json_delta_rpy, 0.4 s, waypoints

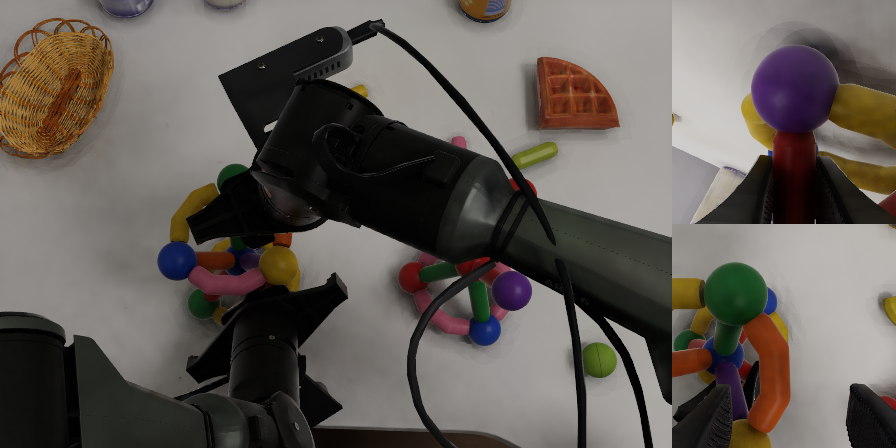R 250 54 199, 26 16 -95, 45 -89 -2, 50. L 216 81 50, 74 7 -67, -41 84 -36, 17. Camera -2 4 805, 36 1 -93, 2 -100 -1

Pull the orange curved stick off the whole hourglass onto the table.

{"right": {"position": {"x": -4.7, "y": 4.5, "z": -3.1}, "rotation": {"roll": 0.4, "pitch": 0.4, "yaw": 0.6}, "grip": 0.51}, "left": {"position": {"x": 0.3, "y": -0.1, "z": 0.0}, "rotation": {"roll": 0.0, "pitch": -0.2, "yaw": 0.2}, "grip": 0.04}}
